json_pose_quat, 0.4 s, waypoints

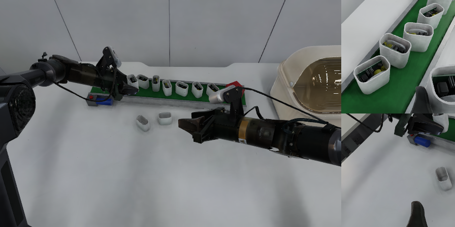R 292 -17 221, 47 78 -42, 65 -62 -44, 51. L 489 160 133, 28 -76 -59, -91 -40 9, 47. Camera -13 33 677, 58 0 -82, -1 -100 0
{"right": {"position": [0.292, -0.017, 0.221], "rotation": [0.374, -0.813, -0.220, -0.388], "gripper": 0.051}, "left": {"position": [0.489, 0.160, 0.133], "rotation": [0.280, 0.759, -0.469, 0.355], "gripper": 0.047}}

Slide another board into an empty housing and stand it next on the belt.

{"right": {"position": [0.312, -0.027, 0.211], "rotation": [0.347, -0.853, -0.135, -0.365], "gripper": 0.053}, "left": {"position": [0.540, 0.184, 0.114], "rotation": [0.260, 0.767, -0.443, 0.385], "gripper": 0.001}}
